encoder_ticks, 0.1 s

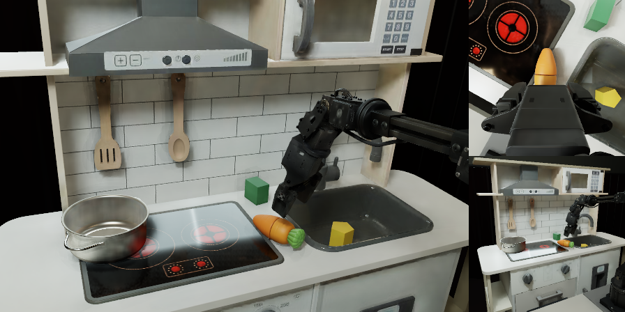R joints -3 -5 11 9 68 -32, 317 4 135, 27 14 -95, 44 -90 0, 50. Camera -171 353 449, 82 -42 -39, -44 -90 4
2013,1994,2175,2145,2824,1686,50

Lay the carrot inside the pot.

2017,2003,2179,2152,2806,1685,50
